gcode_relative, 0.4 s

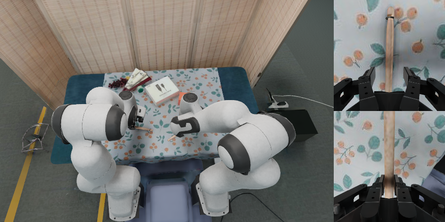R 318 -112 108, -5 1 -100, -86 -50 4, 16. L 393 200 61, 0 0 -100, -98 20 0, 50. Camera -166 21 1175, 50 -3 -86, -5 -100 0

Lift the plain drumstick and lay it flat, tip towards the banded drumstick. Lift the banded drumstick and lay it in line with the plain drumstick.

T1 G91 G1 X0.0 Y0.0 Z0.0 A0.0 B0.0 C0.0 S0.0
T2 G91 G1 X-0.4 Y-0.6 Z-20.6 A-0.1 B0.3 C-0.6 S49.9
